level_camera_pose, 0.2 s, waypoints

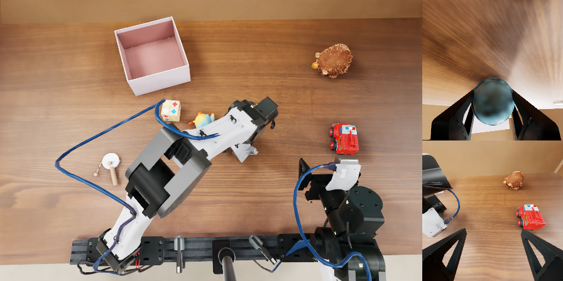R 276 652 149, -4 46 89, 100 5 2, 92. L 19 757 269, -37 88 31, -66 -1 -75, 48. Camera 780, 0 95 30, 100 0 0
R569663287496546589600505502092 L505689317463588531434499425048

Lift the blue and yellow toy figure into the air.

L505687317464588531434499425032
